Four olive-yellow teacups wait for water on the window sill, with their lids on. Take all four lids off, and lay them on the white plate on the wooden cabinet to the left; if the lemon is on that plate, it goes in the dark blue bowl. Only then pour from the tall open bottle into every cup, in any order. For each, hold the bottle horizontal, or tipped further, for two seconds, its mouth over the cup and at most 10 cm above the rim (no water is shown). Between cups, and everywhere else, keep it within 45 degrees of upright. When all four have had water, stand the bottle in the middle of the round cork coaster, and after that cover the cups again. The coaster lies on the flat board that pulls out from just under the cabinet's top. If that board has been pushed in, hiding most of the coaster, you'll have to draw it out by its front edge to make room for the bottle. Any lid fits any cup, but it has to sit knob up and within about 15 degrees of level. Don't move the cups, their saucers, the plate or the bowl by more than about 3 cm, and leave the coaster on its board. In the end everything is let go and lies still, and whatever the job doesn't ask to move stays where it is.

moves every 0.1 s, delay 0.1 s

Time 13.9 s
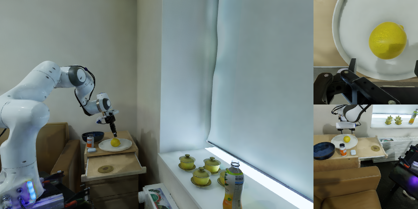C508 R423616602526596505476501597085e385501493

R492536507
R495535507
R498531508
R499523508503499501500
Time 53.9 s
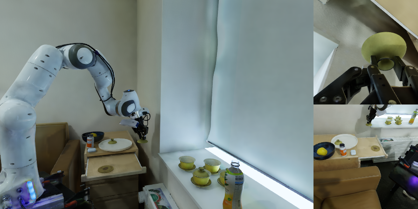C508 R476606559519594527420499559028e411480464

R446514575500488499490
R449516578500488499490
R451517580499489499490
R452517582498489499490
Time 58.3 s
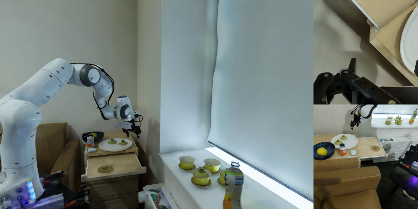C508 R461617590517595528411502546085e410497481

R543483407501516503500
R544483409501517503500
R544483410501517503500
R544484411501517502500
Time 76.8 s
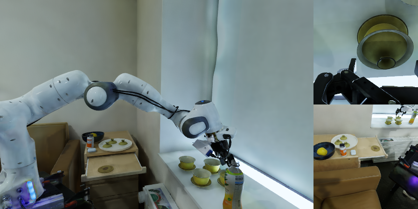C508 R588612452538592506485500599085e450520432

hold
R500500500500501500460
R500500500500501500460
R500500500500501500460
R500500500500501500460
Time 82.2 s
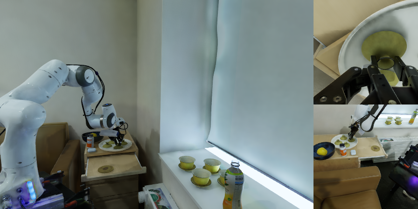C508 R428630596511593535405499532028e399499488

R496499501
R496499501
R496499500
R497500500
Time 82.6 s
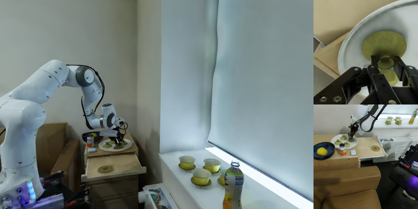C508 R428630596512593536405500532028e398500489

R498500500
hold
hold
R500499498
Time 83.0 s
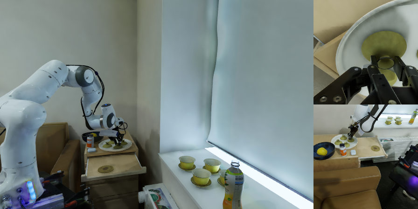C508 R428630597513592536405501531028e398500489

R499499498
R499499497
R499499497
R499499498
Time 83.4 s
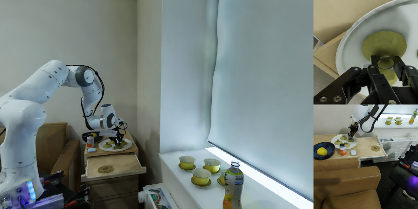C508 R428630597513592537405501531028e398500489

R499499498
R499499498
R499499498500500501540
R499499498500500501540
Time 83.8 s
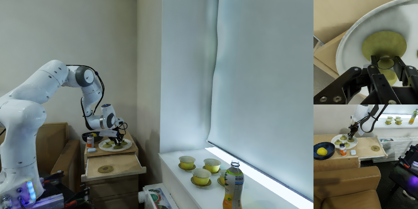C508 R428630597513592537405500531028e398500489

R499499498500500501540
R500498499500500500540
R501490500500500500540
R501483500501500500531
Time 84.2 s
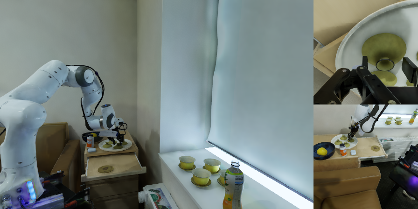C508 R427630596512592536405500531057e398499489

R506474492500501500523
R510468482500501501515
R523468460499504501506
R533471442499505501500
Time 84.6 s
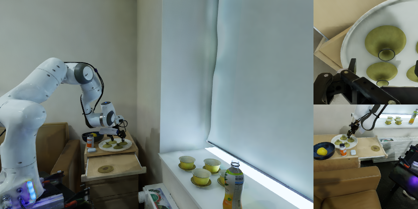C508 R429624595513592538405500532085e398495486

R543475424499507501500
R547478414499507501500
R548481409499507500500
R547482408500508500500
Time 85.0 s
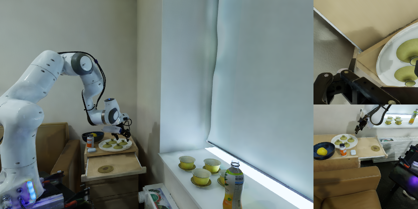C508 R443618576516592535409500542085e403485475

R546482410500508500500
R545482412500508500500
R546482413500509499500
R548482414501510499500
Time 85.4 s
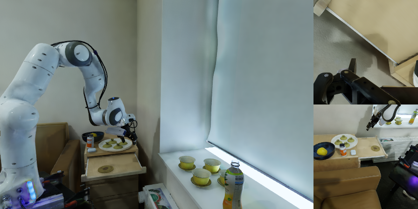C508 R459614548520592533415500552085e407476462

R549482415501510499500
R549483417501510499500
R551483417502511498500
R552483418502511497500
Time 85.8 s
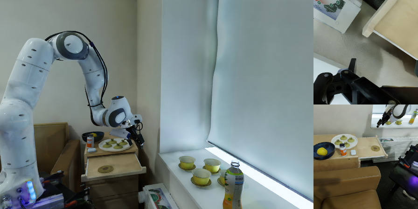C508 R474610522524592530423499563085e411470448

R552484418503511496500
R553484419503511496500
R554484419504511495500
R556484420504511494500
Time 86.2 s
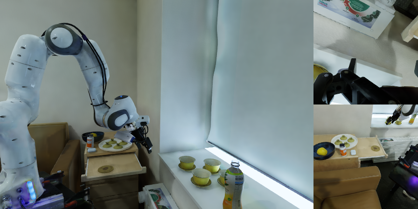C508 R490607496530591529433499574085e413468434

R557484420505511492500
R558485420505511491500
R558486421506511489500
R559488422507511488500
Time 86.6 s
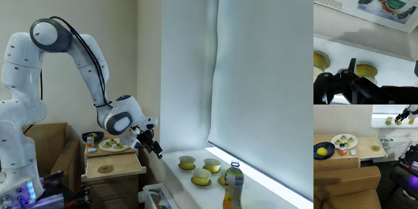C508 R505602470540587527445500583085e415467420

R562489423508510487500
R565490424509510485500
R570490423509509483500
R572491422509509482500
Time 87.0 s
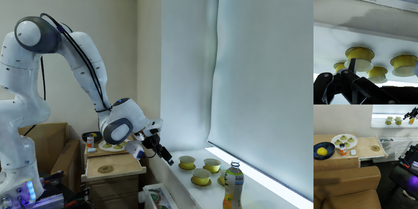C508 R519598445554580525456501590085e417470407

R573492421509508481500
R575493419508508481500
R575494419507508482500
R576495421506508483500
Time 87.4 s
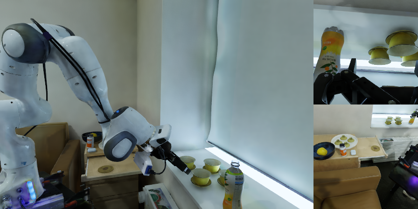C508 R534594421568569524466500594085e421479392

R572499436505506487500
R567503449503505490500e516557455
R557509469503503493500
R547513483501501496500
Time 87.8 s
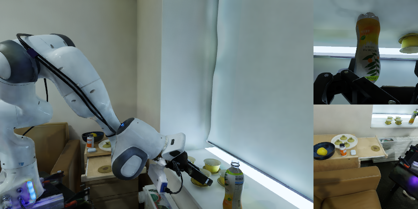C508 R550594403577560522472500596085e425490380

R535511490
R526508491
R519505490
R516504489
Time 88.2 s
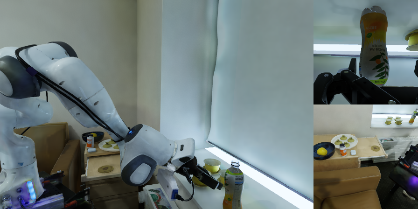C508 R556596403578558524472498596085e427497376

R514504489
R512503491
R508503494
R504502497
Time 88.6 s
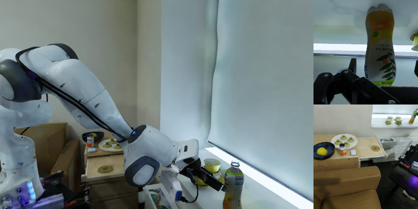C508 R559596400578558522473500596085e428499375

hold
hold
hold
R498499500
